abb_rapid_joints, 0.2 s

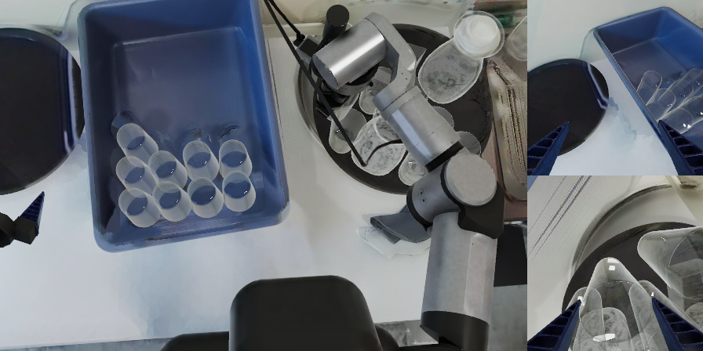R joints -84 -35 54 -52 -69 89 -102, 531 -173 113, 15 1 -99, 71 -70 10, 81. L joints 45 67 59 -122 110 51 117, 346 417 276, 76 -31 -56, -37 -93 1, 103. Camera 120 12 1269, 21 -1 -98, -7 -100 0
T_ROB_R: MoveAbsJ [-84.2,-35.1,54.0,-51.9,-69.2,88.9,-102.3], vmax, fine, tool0;
T_ROB_R: g_MoveTo 80.8;
T_ROB_L: MoveAbsJ [45.3,66.8,59.0,-121.9,109.9,50.5,116.9], vmax, fine, tool0;
T_ROB_L: g_MoveTo 103.4;

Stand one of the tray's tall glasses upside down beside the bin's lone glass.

T_ROB_R: MoveAbsJ [-84.0,-35.0,54.1,-51.8,-69.1,88.7,-102.3], vmax, fine, tool0;
T_ROB_R: g_MoveTo 39.5;
